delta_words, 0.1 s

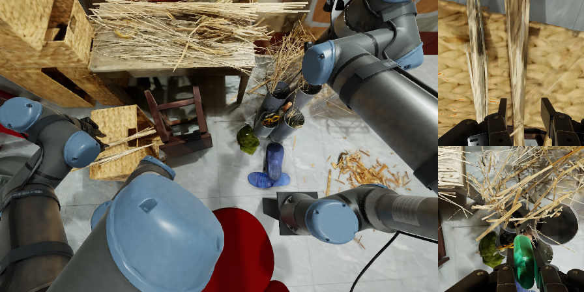R 328 540 447, 0 97 26, 100 0 0, 20. L -434 675 187, -3 100 8, -35 -8 93, 37. Camera 1183, 1 97 24, 100 -1 0

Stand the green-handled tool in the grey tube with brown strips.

R down 16 tipaway 0 close 20 L right 0 close 1
